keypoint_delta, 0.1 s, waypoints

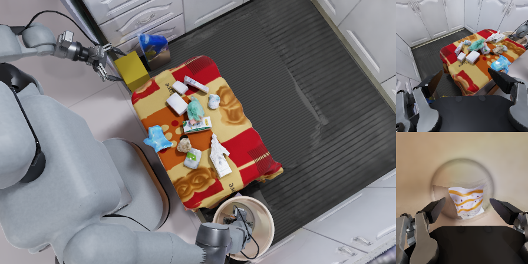R 204 1452 -163, 14 99 2, 98 -13 -15, 99. L -284 972 460, 78 62 -5, -6 0 -100, 100. Camera 1700, 0 98 21, 100 0 0

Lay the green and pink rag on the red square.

R499450502497502500506499499 L500501500500499499499499499
